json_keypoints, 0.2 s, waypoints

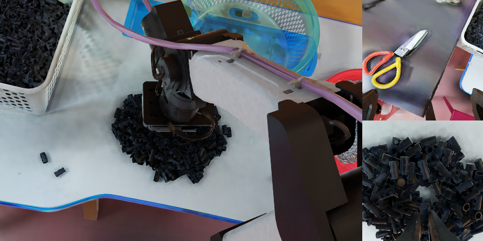R 252 -205 50, 14 -4 -99, -20 -98 1, 7. L 276 277 321, 49 0 -87, 1 -100 1, 90. Camera -40 -31 759, 36 -24 -90, -26 -95 15
{"right": {"points": [235.3, -200.2, 168.7, 254.9, -191.4, 49.9, 249.6, -217.6, 50.1]}, "left": {"points": [217.5, 276.6, 425.3, 277.2, 221.9, 321.1, 275.7, 331.5, 320.4]}}

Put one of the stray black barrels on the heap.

{"right": {"points": [241.9, -197.4, 165.2, 266.4, -190.2, 47.3, 262.0, -213.0, 47.3]}}
